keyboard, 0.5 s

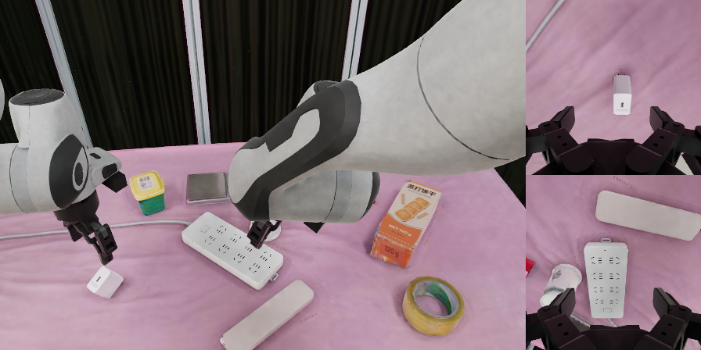R 14 576 530, -25 95 18, -60 0 -80, 85. L -328 626 525, -3 100 0, 80 3 -60, 85. Camera 753, 0 65 76, 100 0 0

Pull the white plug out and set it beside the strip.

L> x1
